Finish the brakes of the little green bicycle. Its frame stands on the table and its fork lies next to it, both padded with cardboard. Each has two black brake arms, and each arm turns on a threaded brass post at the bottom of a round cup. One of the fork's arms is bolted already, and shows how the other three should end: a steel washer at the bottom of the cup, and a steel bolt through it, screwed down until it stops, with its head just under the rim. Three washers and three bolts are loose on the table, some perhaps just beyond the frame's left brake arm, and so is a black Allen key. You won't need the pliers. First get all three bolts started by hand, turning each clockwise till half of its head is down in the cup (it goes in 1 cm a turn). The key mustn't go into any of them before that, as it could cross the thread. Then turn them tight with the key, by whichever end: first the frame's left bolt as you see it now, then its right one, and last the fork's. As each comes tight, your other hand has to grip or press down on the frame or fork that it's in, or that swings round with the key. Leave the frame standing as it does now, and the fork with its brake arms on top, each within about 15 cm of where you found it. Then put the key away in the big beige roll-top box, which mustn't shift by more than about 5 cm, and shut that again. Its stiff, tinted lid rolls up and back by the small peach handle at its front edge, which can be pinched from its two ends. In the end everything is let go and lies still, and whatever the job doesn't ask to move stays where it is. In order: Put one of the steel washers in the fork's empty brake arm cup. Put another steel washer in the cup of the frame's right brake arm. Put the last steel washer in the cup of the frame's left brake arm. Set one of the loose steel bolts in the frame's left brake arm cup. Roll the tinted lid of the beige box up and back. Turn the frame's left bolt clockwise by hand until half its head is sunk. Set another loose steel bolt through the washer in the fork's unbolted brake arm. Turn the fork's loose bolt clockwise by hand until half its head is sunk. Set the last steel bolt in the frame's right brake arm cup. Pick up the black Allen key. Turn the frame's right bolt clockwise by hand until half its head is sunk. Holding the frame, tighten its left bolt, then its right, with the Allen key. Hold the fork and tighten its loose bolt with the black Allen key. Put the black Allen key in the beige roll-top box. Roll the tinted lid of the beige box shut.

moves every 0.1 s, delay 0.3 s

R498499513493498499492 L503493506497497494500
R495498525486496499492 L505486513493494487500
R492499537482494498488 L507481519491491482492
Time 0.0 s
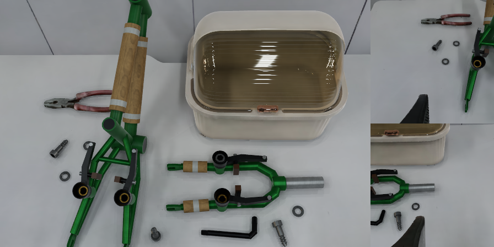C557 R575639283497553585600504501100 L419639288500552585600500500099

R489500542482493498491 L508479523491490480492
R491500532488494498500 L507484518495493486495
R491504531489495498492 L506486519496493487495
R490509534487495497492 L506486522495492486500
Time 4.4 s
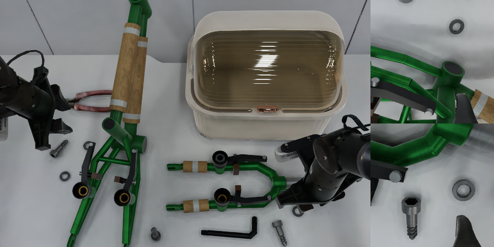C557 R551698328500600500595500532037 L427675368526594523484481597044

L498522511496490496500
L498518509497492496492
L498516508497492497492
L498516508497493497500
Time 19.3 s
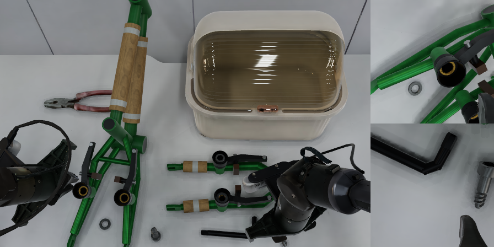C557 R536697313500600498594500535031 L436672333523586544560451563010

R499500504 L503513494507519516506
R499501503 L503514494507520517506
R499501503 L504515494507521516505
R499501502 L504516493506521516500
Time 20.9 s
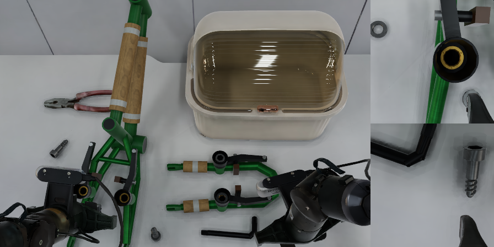C557 R540699310500600500597500526031 L442690325515585551598493482027

L500520485495506504500
L500517486495505504500
L500515487496505503500
L500514488496505503500
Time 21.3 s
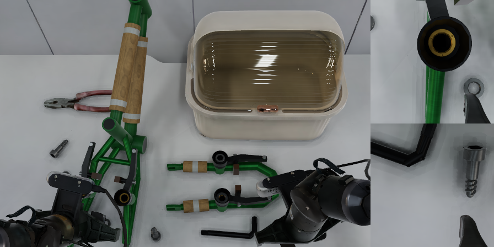C557 R540699310500600500597500526031 L442695322515587547597497474031

L500514488496504503500
L500514488496504503500
L500511489496504503500
L499509490497502502500
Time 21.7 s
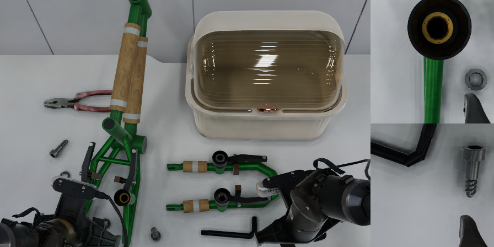C557 R540699310500600500597500526031 L442698321514589544596499471031

L499507491497502501500
L499507491497502501500
L499507491497501501500
L499507491497501501500
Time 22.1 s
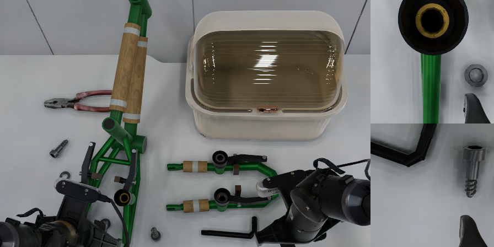C557 R540699310500600500597500526031 L442699320514589543595500469031

L499505493
L500503496
L501501498
hold
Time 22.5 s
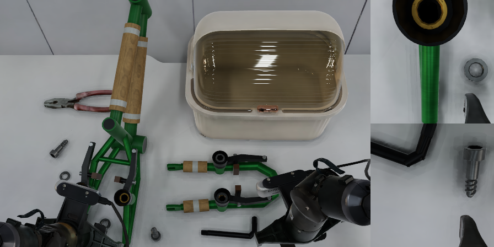C557 R540699310500600499597500526031 L442701318513590540595500468031

hold
hold
hold
R497509506 L501509511
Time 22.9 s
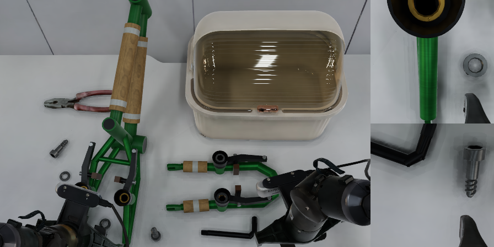C557 R540699310500600499597500526031 L442701318513591540595500468031

R495516510 L503517519
R493517513 L504518524501501500500
R492516516 L504512523
R492514515 L503508518
R492512514 L502506514
R493509512 L501504512
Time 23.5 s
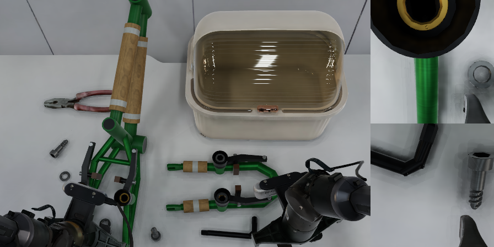C557 R539704312501600498596500526031 L443707320513592538594500467031

R495507509 L501502511
R496507507 L501501510
R497507506 L500501510
R497504506 L500500509
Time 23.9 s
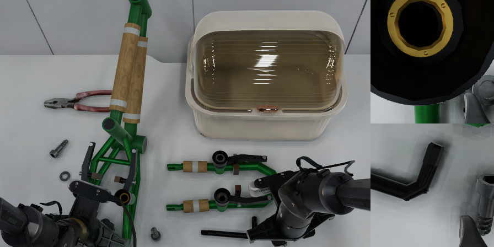C557 R538709315501600498596500527031 L444710323513591538594500466031

R497503506 L500500509
R497503506 L501501508
R497503506 L500501508
R497504505 L500500506
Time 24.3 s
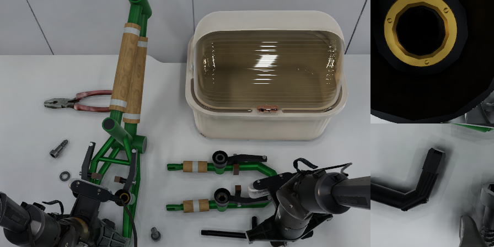C557 R537711315501600498596500527031 L444711323513591538594500466031

R497504504 L499500505500499500468
R497504504 L499501504500499500468
R497504504 L499501504500499500478
R497504504 L499500504500499500478
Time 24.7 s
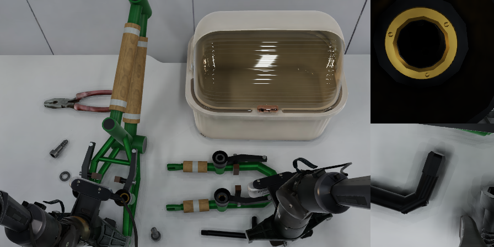C557 R537711315501600498597500526031 L444711325514591540594500466027

R498504504 L499500503499500500478
R498504504501501500470
R497504504501500500470
R500500500500500500500 L500500500500500500490
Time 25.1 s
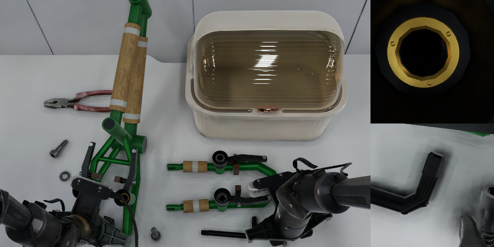C557 R537711315501600498597500526031 L444711325514591540594500467023

R500500500500500500505
R500501500500500500505
hold
hold
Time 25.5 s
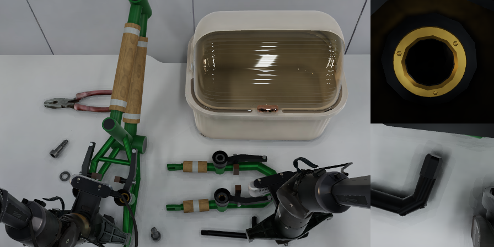C557 R538711316501600499597500526012 L444711326514591540594500467023

R498501502500500500485 L500501499
R496501504501500501485 L500501498499500500490
R496500503501500501489 L500501498
R497500503501500501489
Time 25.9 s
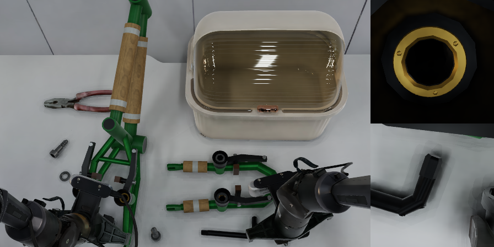C557 R538711316501600499597500526012 L444711326514591540594500467023

R497501503501500501489 L500501498
R497501503
R497500503 L500501498
R497500503 L500501498
R497501503
R497501503
R497501503
R497500503
R498481501 L500479496
R500463500500500500490 L501458493
R500466500 L505448498505500498490
R499477499 L509450503511501496490
R497489500 L512455507516501494490
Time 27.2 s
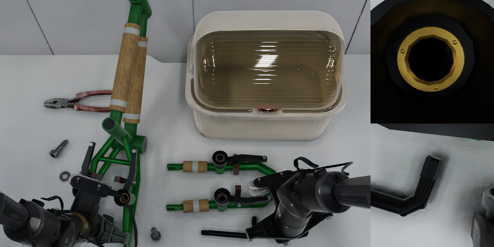C557 R538708316501600500597499526012 L444706325513591538594500467023

R496493501 L512459507519501493490
R495493503 L513458509520501492490
R495493503 L514455512521501491490
R495494502 L511462511517501493490
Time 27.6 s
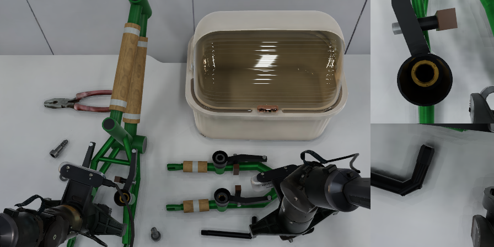C557 R539704315502600498597498526012 L446692326518586548594499467023

R497496501 L513462508515501492490
R498498500 L515459505515500491490
L515461503515500491490
L518467494515499491490
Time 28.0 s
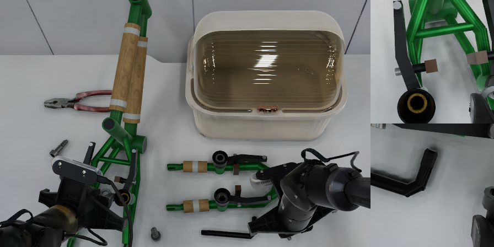C557 R538702316501600499597499526012 L450681330525574563594498465023

L521472485515498491490
L512495483508497497490
L500515486501496504490
L494526489497497507490
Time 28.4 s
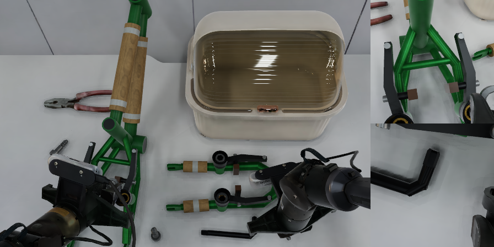C557 R537702316501600499597500526012 L457670329532562572593494464023

L495522492497498507490
L495519494497499506490
L495516495497499506490
L494515495497500506490
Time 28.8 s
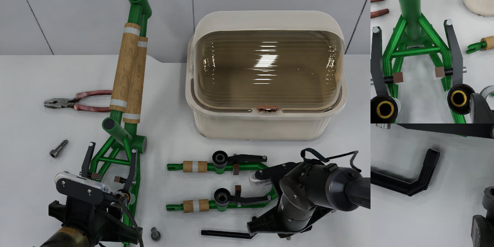C557 R537702316501600499597500526012 L458675324528562573594496467023

L495513496498500505490
L495511497499500504490
L496509497499500504490
L496507497499500503490
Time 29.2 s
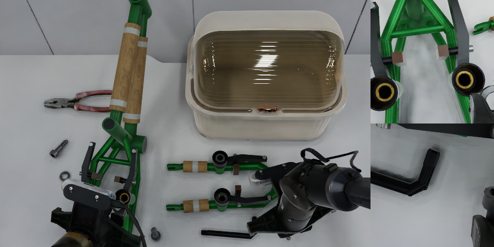C557 R537702316501600499597500526012 L457681322523568569595501468023

L497507497500500503490
L497507498499500503490
L497505498
L497502499
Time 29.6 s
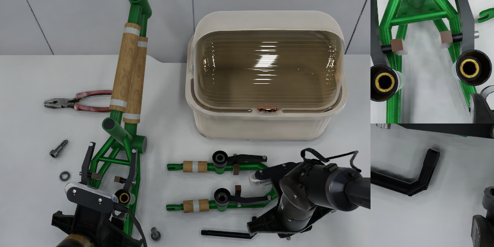C557 R537702316501600499597500526012 L456685321521571568594503467023

L497500500
L498499500
L498499500
L498499500
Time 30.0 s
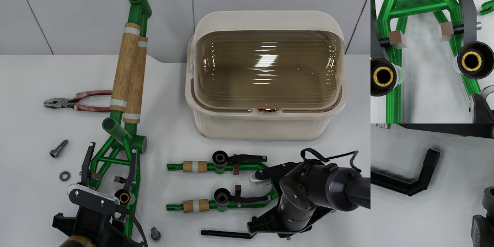C557 R537702316501600499597500526012 L456686321520572567594504467023

L498499500
hold
hold
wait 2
L501498507
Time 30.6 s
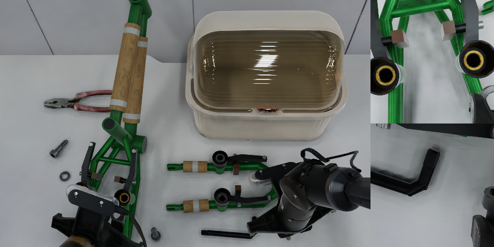C557 R537702316501600499597500526012 L455686321520571567594505467023

L502497513
L503496517
L506496517
L506497514
L505499512
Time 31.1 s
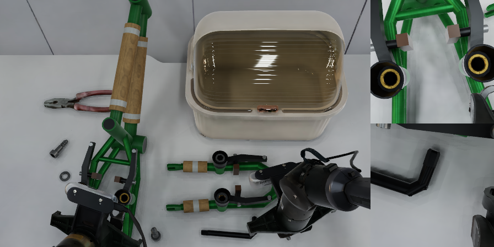C557 R537702316501600499597500526012 L455686322519571568595505468023

L504501511
L504502511
L504502511
L504501509
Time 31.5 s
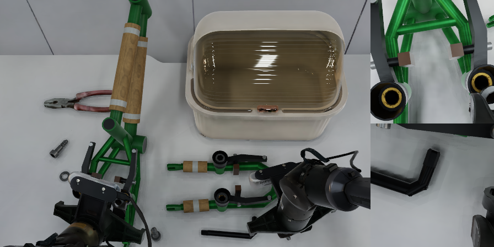C557 R537702316501600499597500526012 L456685326519571568595505468023

L504500507
L503500505
L503500504
L502500503
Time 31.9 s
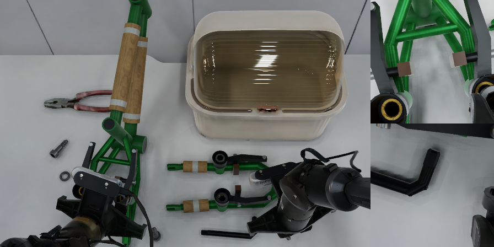C557 R537702316501600499597500526012 L456686329519571568594506467023

L502500503
L502500502
L502500501
hold
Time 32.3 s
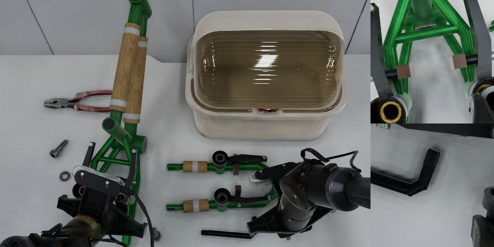C557 R537702316501600499597500526012 L456686329519571567594505467023

hold
hold
hold
L499500501
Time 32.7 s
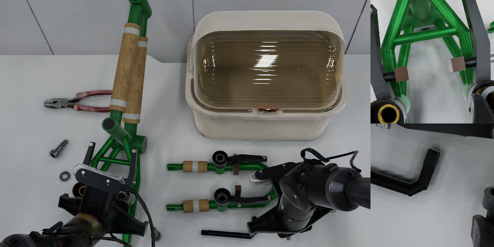C557 R537702316501600499597500526012 L457686330520571567594505467023

L499501502
L499501502
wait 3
L499499500501500500514
L500499500501500500508
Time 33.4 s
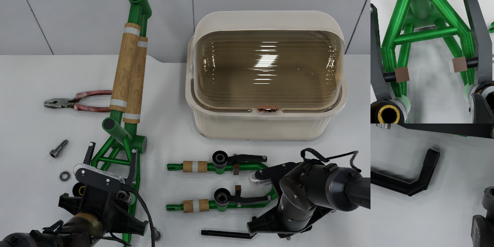C557 R537702316501600499597500526012 L457686330520572567594505467023

L500500500501500500505
hold
hold
hold
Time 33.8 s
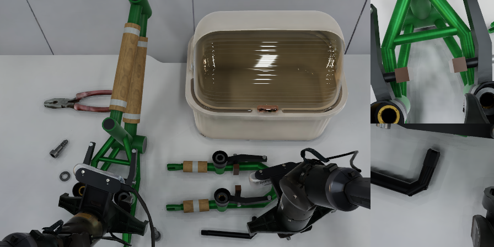C557 R537702316501600499597500526012 L457686330520572567594505467031

hold
hold
L499501499
L498501491
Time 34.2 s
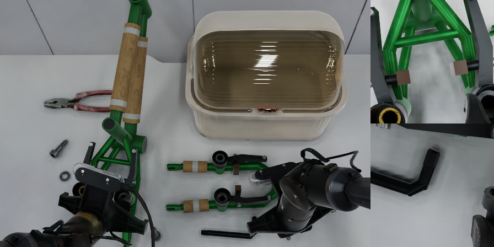C557 R537702316501600499597500526012 L457686331520571568594505468031

L498500485
L498499482
L498497485
L499496489
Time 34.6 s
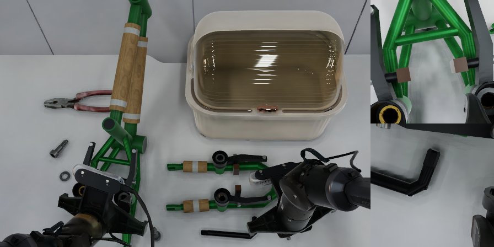C557 R537702316501600499597500526012 L456686329520571567594505467031

L499496491
L500495492
L499496492
L499496491
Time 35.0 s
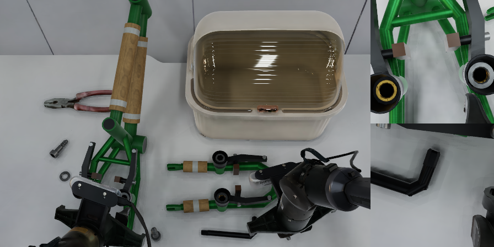C557 R537702316501600499597500526012 L456687324520572567594505467031

L499496494
L500496497
L500496499
L500497500
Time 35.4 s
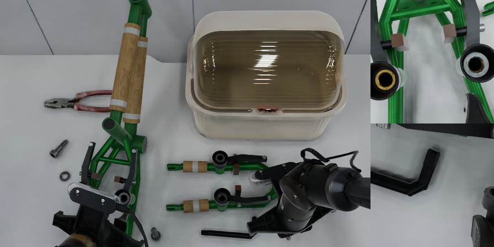C557 R537702316501600499597500526012 L455686321520572567594505467031

L500497500
L501497500
L501498500
hold
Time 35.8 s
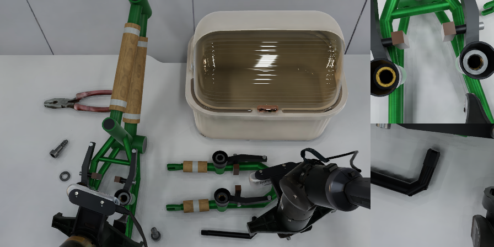C557 R537702316501600499597500526012 L455686321519571567594505467031

hold
hold
L505480505505499494500
L511460511509498487500
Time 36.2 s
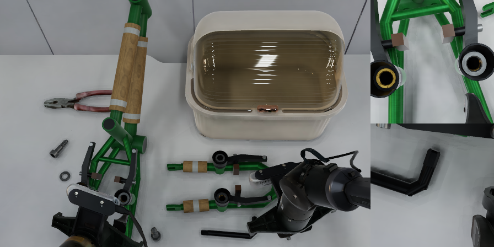C557 R537702316501600499597500526012 L455686321520571568594505467031

L515448516510497482500
L517446518508497479500
L518447521504495477500
L517447523501494475500
L515451526497494476500
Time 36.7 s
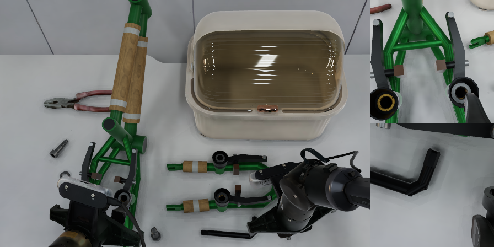C557 R537702316501600499597500526012 L459673324527561575595495469031

L512454527494494477500
L506461529490493479500
L501467530487491481500
L493477531485489485500
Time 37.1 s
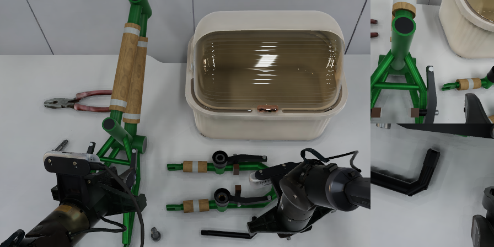C557 R537702316501600499597500526012 L464657332537551578592470476031

L488486531483488488500
L483497529481487491500
L478504528479486493500
L473511526479485495500
